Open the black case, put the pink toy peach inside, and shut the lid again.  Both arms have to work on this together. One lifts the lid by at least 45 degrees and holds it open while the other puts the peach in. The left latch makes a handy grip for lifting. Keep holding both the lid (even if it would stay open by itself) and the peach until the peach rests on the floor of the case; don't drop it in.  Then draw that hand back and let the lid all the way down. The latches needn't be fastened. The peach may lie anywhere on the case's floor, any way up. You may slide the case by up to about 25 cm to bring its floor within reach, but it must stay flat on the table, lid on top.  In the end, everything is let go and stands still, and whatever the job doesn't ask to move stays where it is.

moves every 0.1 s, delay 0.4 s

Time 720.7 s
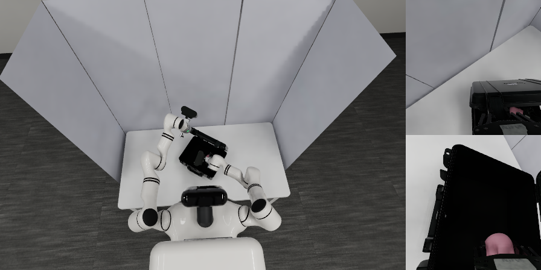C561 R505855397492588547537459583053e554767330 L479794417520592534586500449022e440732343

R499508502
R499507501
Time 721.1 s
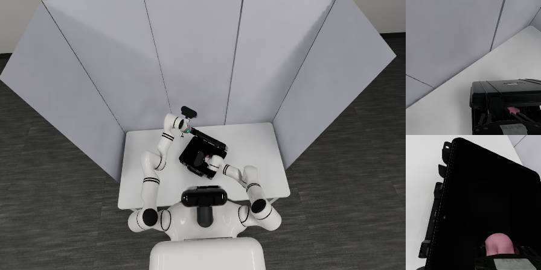C561 R504859398492588547537459583053e551766331 L479794417520592534586500449022e440732343

R499505501e496494505
R501503504
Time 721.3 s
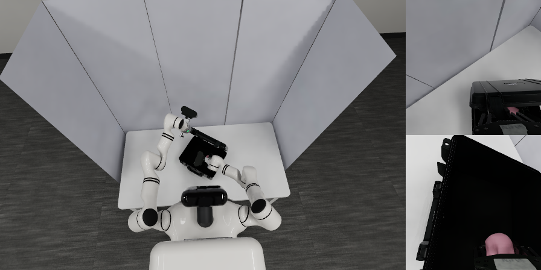C561 R504860398492588547537459583053e550766331 L479794417520592534586500449022e440732343

R503503504
R501504501
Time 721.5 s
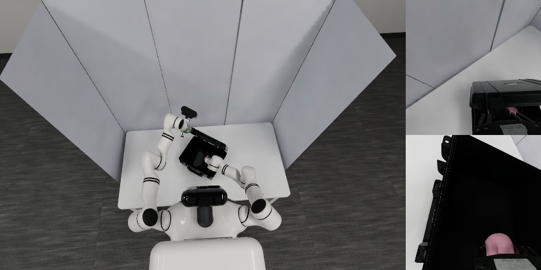C561 R504862398492588546537459584053e549766331 L479794417520592534586500449022e440732343

R499504500
R500503500
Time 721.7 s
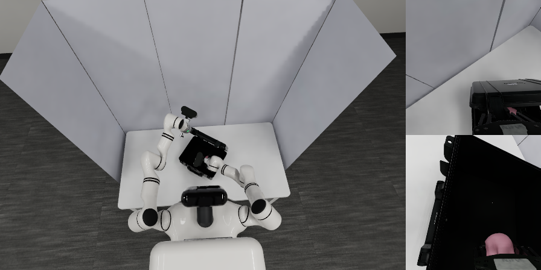C561 R504862398492588547537459584053e548765332 L479794417520592534586500449022e440732343

R501503500
R501503500
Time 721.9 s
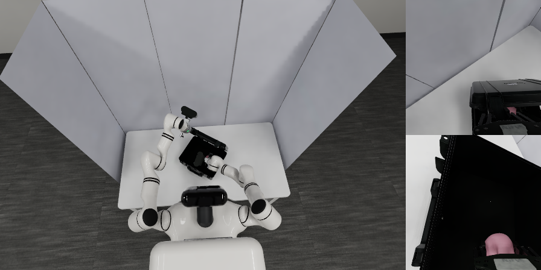C561 R504863399492588547537459583053e548765332 L479794417520592534586500449022e440732343

R501504500e497496504
R501504500e497495504
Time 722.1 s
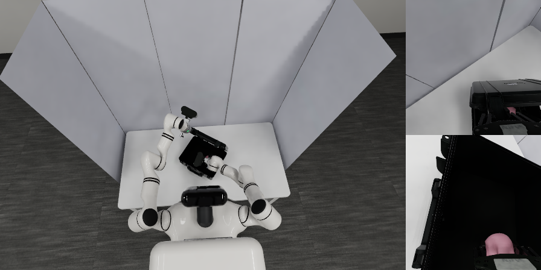C561 R504864399492588547537459583053e547765332 L479794417520592534586500449022e440732343

R501500503
R502501503
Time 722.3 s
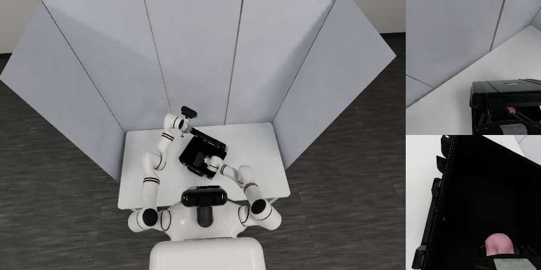C561 R504864399492588547537459583053e547765332 L479794417520592534586500449022e440732343

R502502502
R502504501
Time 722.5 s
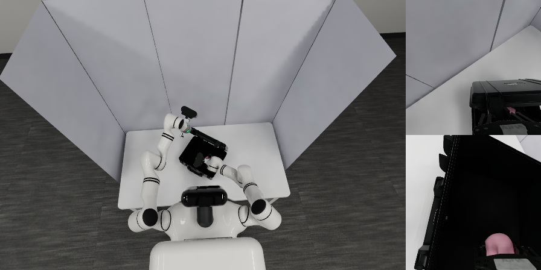C561 R503865398492588546537459584053e546764332 L479794417520592534586500449022e440732343

R502504500
R502503500
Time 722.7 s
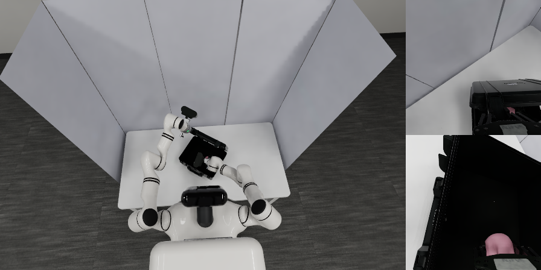C561 R503865399492588547537459584053e546764332 L479794417520592534586500449022e440732343

R502502500
R502502500
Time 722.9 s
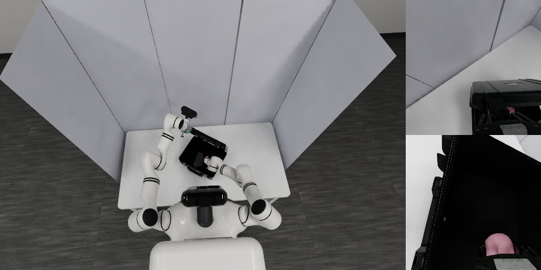C561 R503866399492588547537459584053e545764332 L479794417520592534586500449022e440732343

R502501500
R502501500
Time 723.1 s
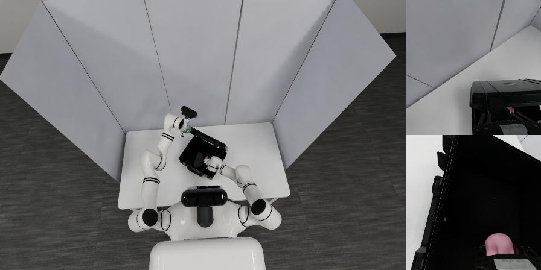C561 R503866399492588547537459584053e545764332 L479794417520592534586500449022e440732343

R502501500
R503501500
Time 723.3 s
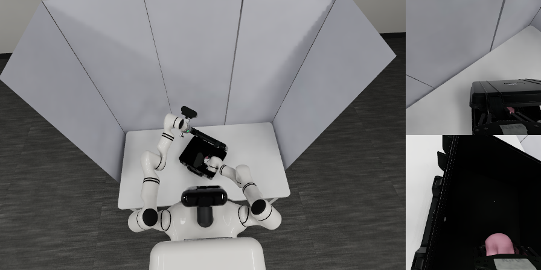C561 R503866399492588547537459584053e545764332 L479794417520592534586500449022e440732343

R503501500
R503501500
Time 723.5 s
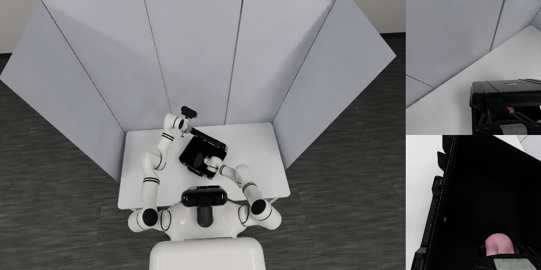C561 R503866399492588547536459584053e545764332 L479794417520592534586500449022e440732343

R503502500500501500514
R503502500500501500509
R503502500500500500508
R502501499
R502501499
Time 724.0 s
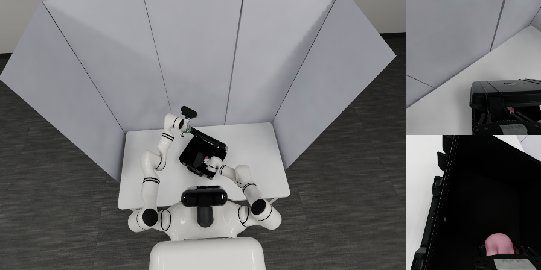C561 R503866399492588547537459583053e545764332 L479794417520592534586500449022e440732343

R503501500
R503501500
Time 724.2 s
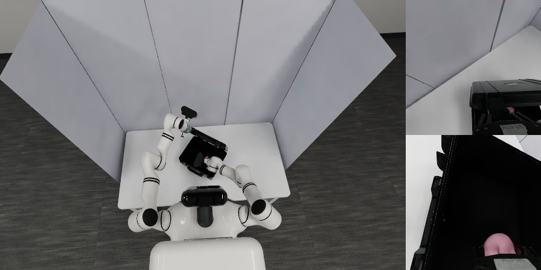C561 R503866399492588547537459583060e545764332 L479794417520592534586500449022e440732343

R504490496499501500500
R506479491
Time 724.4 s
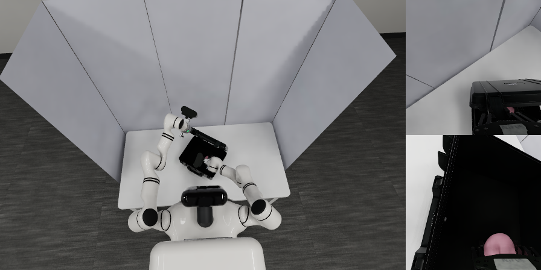C561 R503866399492588547536459584060e545764332 L479794417520592534586500449022e440732343

R511465488
R516456486
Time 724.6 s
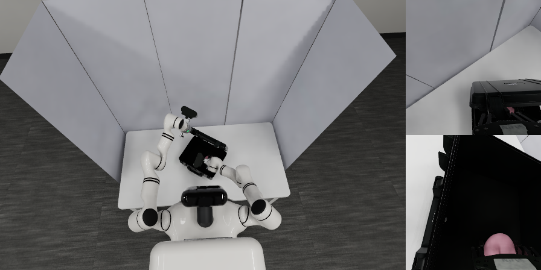C561 R503866399492588547536459584060e546764332 L479794417520592534586500449022e440732343

R522454485
R527455484
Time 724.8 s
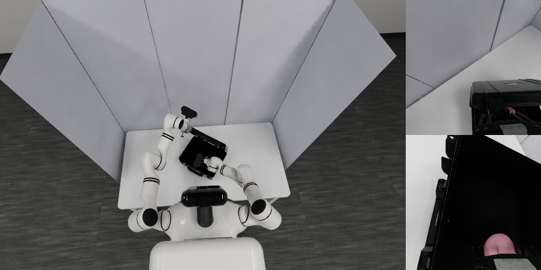C561 R502862396491588546537460584060e550763333 L479794417520592534586500449022e440732343

R534460482
R537464480
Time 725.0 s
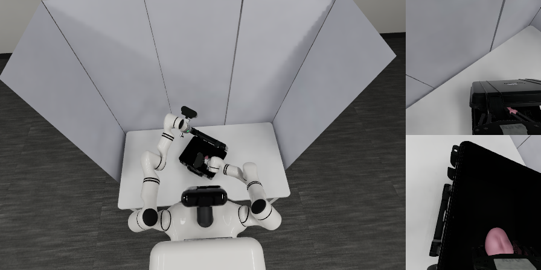C561 R504853392491588546537460584060e557761335 L479794417520592534586500449022e440732343

R541469477
R542472475
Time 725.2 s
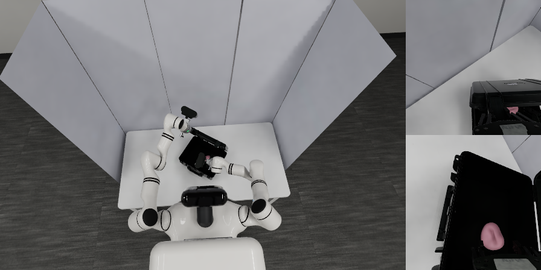C561 R508844389491588546536460584060e565757337 L479794417520592534586500449022e440732343

R531483483
R520492492
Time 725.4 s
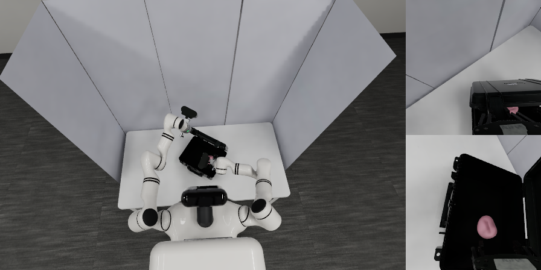C561 R514836384491588546536460584060e573754337 L479794417520592534586500449022e440732343

R511496496
R509497495
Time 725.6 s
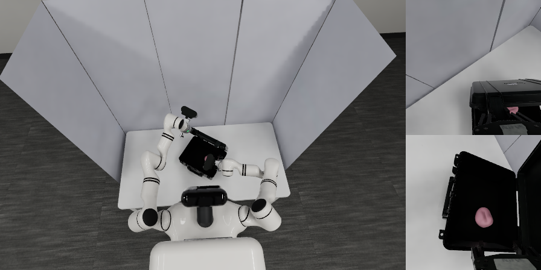C561 R521830379491588546536460584060e580751335 L479794417520592534586500449022e440732343

R508497496
R507498496
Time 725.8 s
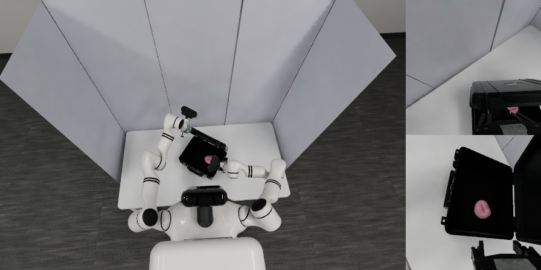C561 R525828377492588547536459584060e584750334 L479794417520592534586500449022e440732343

R508498497
R507498497
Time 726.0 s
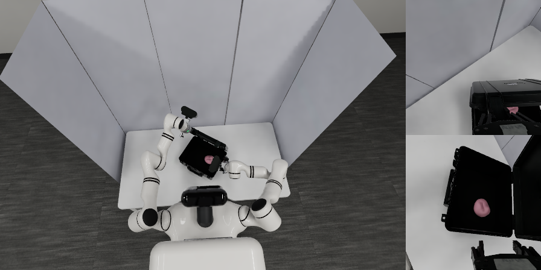C561 R527828376492588546537459584060e586749333 L479794417520592534586500449022e440732343

R507498498
R506498497
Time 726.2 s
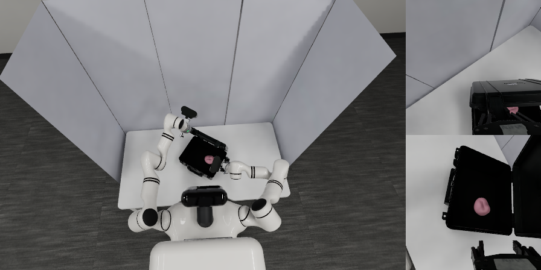C561 R528827376492588546537459584060e587749333 L479794417520592534586500449022e440732343

R505499498
R505499498
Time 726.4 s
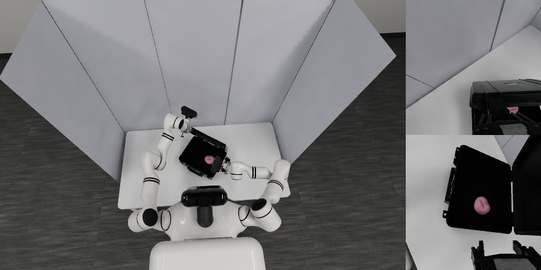C561 R529827375492588547537459584060e588748332 L479794417520592534586500449022e440732343

R505499498
R505499498
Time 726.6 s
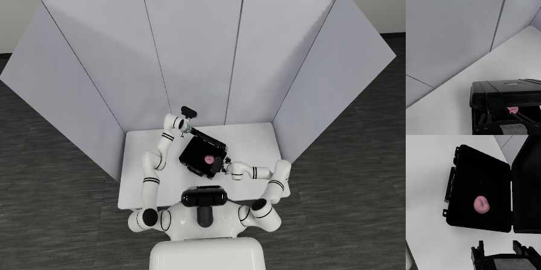C561 R529826375492588547537459584060e589748332 L479794417520592534586500449022e440732343

R504499498
R504499498
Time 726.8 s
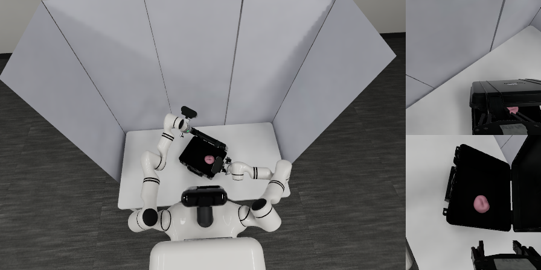C561 R530826374492588546536459584060e589748332 L479794417520592534586500449022e440732343

R505499498
R505499499
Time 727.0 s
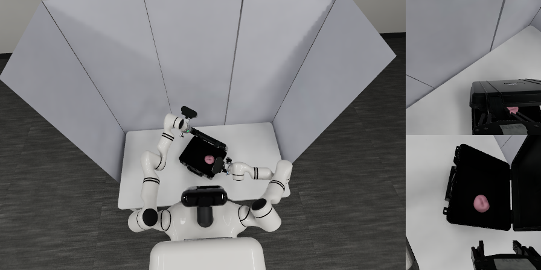C561 R530826374492588546536459584060e590747332 L479794417520592534586500449022e440732343

R505499499
R504499498
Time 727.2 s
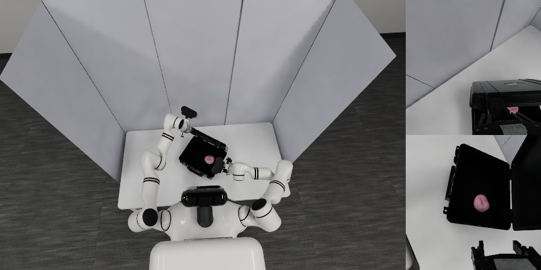C561 R531825374492588547536459584060e590747331 L479794417520592534586500449022e440732343

R504499498
R505499498
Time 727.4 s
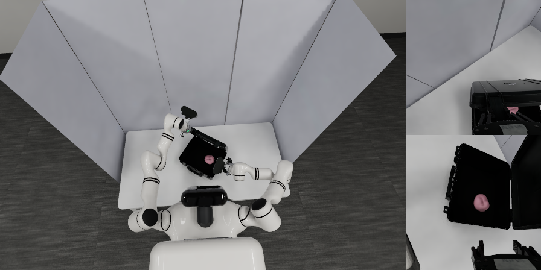C561 R531825373492588546537459584060e591747331 L479794417520592534586500449022e440732343

R504500499
R503501499
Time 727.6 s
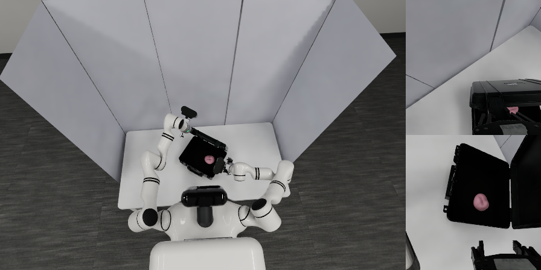C561 R532825373492588546537459584060e591747331 L479794417520592534586500449022e440732343

R502501500
R502500500
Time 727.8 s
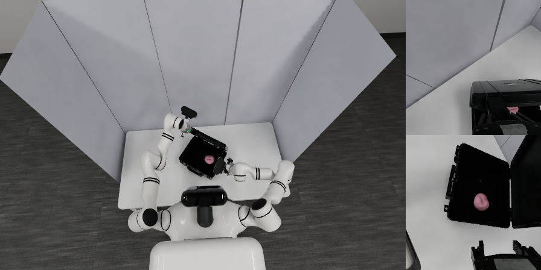C561 R532824373492588546537459584060e591747331 L479794417520592534586500449022e440732343

R502500500
R502500500
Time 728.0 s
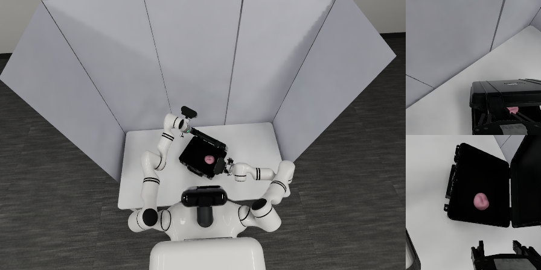C561 R533824373492588546537459584060e592746330 L479794417520592534586500449022e440732343

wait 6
L497503495
L494505491
L491507489
L490508488
L489508488
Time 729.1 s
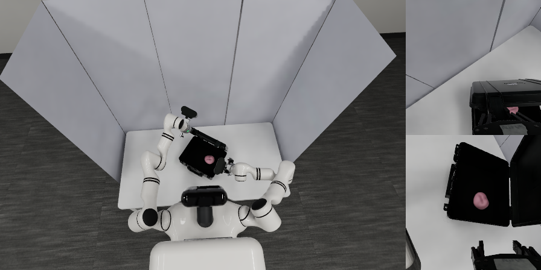C561 R533825373492588546537460584060e592746330 L479795416520592534586500449023e438733343

L489508488
L489508489500500500490
